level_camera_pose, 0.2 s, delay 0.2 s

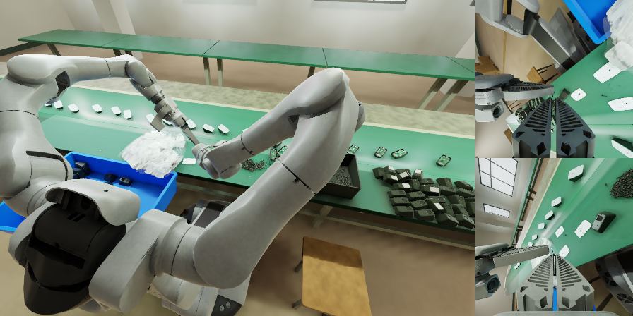R -178 592 619, -39 57 72, 47 80 -37, 3. L -181 572 652, 59 76 -27, -41 57 71, 8. Camera 751, 0 71 70, 100 -1 0
R455648405461557572547580463003 L455643413559576473459557571008

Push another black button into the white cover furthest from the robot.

R455648405461557573547580463000 L457645412559576473459557572008
